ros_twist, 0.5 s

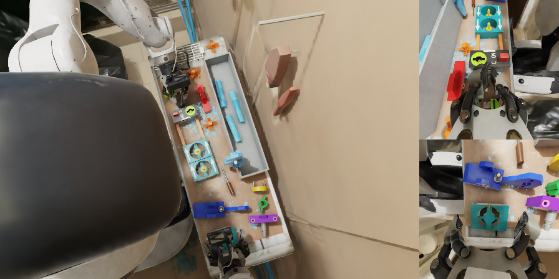R 228 -191 42, -4 61 -79, 100 3 -3, 119. L 200 262 45, 7 -87 -49, -100 -8 0, 0. Camera 216 -62 1056, 5 18 -98, 97 -25 0

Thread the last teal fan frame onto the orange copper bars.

right_twist: {linear: {x: -0.002, y: 0.008, z: 0.001}, angular: {x: 0.66, y: -0.06, z: 0.01}}
right_gripper: {position: 0.120}
left_twist: {linear: {x: 0.000, y: 0.000, z: 0.000}, angular: {x: 0.00, y: 0.00, z: 0.00}}
left_gripper: {position: 0.000}
